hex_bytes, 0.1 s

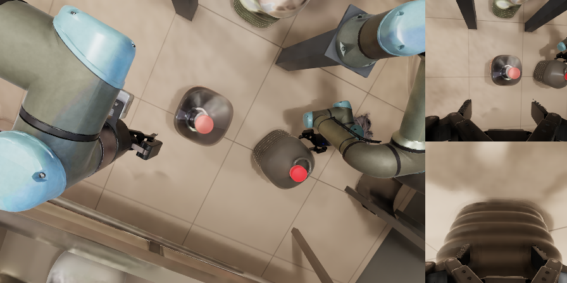R 568 1382 -336, -43 83 -36, 66 1 -75, 87. L -140 543 -96, 10 99 -5, 90 -12 -42, 87. Camera 1531, 4 97 -22, 100 -5 0

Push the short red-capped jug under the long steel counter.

81C8057FD800800800000800800800800800800019
